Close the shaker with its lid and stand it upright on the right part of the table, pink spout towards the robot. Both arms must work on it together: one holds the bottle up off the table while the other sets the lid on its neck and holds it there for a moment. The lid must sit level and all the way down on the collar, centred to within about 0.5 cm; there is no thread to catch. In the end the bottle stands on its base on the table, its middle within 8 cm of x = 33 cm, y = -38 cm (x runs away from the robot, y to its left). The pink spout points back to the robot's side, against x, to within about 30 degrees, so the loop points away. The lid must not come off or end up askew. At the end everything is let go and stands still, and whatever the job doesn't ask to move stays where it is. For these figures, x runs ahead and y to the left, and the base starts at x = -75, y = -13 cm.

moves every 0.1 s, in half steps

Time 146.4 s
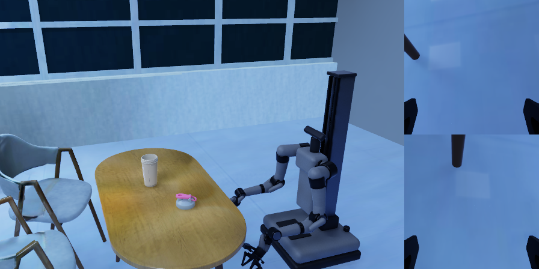C520 R518847789426567492469476592089e632791813 L560843653434566463471522593089e668791699

R500486500e500486500 L500486500e500486500 B500500501
R500472500e500472500 L501476503e500472500
R500460500e500460500 L501464503e500460500
R498456499e498456499 L499458502e499458502
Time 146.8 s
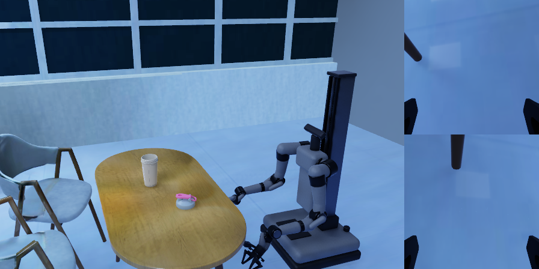C520 R518843789426567492468476592089e632787813 L560839653434566463471522593089e668787699

R498454499e498456499 L499458502e499456502
R498454499e498456499 L501458503e500456500
R498454499e500456500 L501458503e500456500
R498456499e500456500 L501458503e500456500
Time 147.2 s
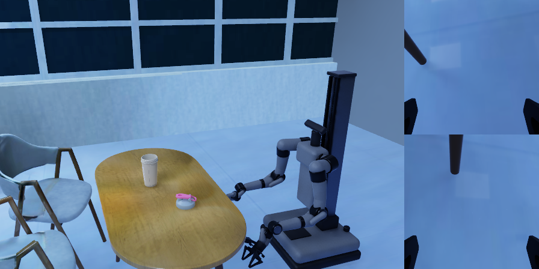C520 R518836789426567492468476592089e632780813 L560832653434566463471522593089e668780699

R500456500e500456500 L499458502e499456502
R500454500e500456500 L499456502e499456502
R498454499e498456499 L499458502e500456500
R498454499e498456499 L499458502e500456500
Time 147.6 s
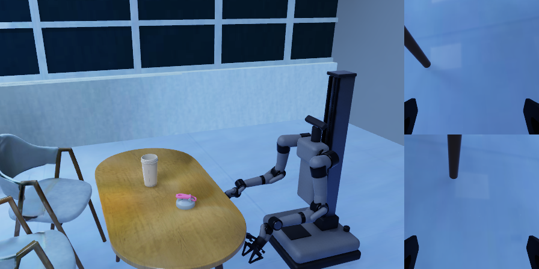C520 R518829789426567492468476592089e632773813 L560825653434566463471522593089e668773699

R498454499e498456499 L500458500e500456500
R498454499e500456500 L502458501e500456500
R498454499e500456500 L501458503e500456500
R500456500e500456500 L499458502e499456502
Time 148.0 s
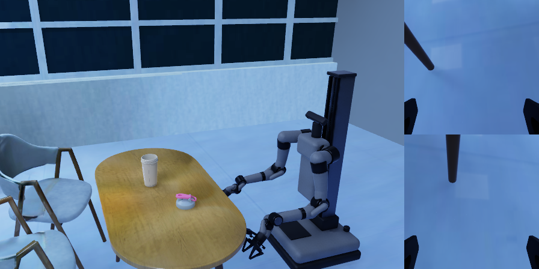C520 R518822789426567492468476592089e632767813 L560818653434566463471522593089e668766699

R500456500e500456500 L499458502e499456502
R500456500e500456500 L501458503e500456500
R498454499e500456500 L501458503e500456500
R500454500e500456500 L502458501e500456500
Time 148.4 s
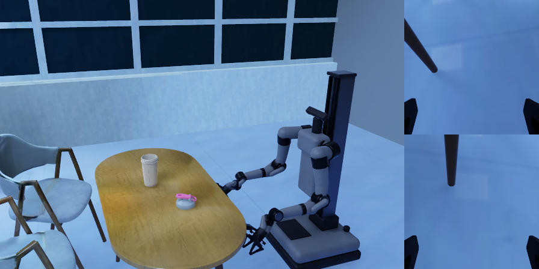C520 R518815789426567492468476592089e632759813 L560811653434566463471522593089e668759699

R500456500e500456500 L500458500e499456502
R498454499e500456500 L499456502e499456502
R498454499e500456500 L499458502e500456500
R500454500e500456500 L499458502e500456500
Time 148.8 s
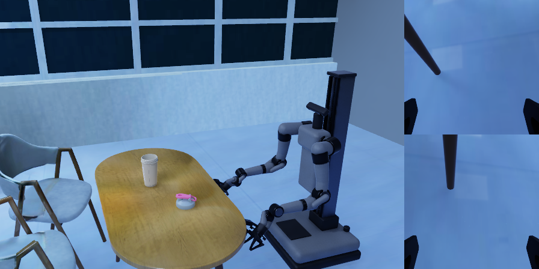C520 R518808789426567492468476592089e632753813 L560805653434566463471522593089e668752699

R500456500e500456500 L501458503e500456500
R498454499e500456500 L501458503e500456500
R498454499e500456500 L502458501e499456502
R500456500e500456500 L499458502e499456502
